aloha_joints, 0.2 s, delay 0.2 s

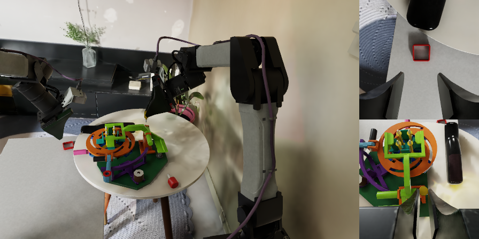R joints 9 116 93 -51 -59 -71, 400 -113 140, 0 87 -49, 100 0 0, 12. L joints -11 134 107 -50 26 62, 472 171 25, 13 -47 -87, -97 -24 -1, 51. Camera -269 -20 560, 80 -24 -55, -21 -97 11
[-0.191, 2.334, 1.875, -0.872, 0.456, 1.086, 0.59, 0.165, 2.020, 1.626, -0.889, -1.031, -1.241, 0.14]

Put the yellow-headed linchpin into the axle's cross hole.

[-0.191, 2.334, 1.875, -0.872, 0.456, 1.086, 0.60, 0.166, 2.033, 1.629, -0.891, -1.028, -1.241, 0.00]
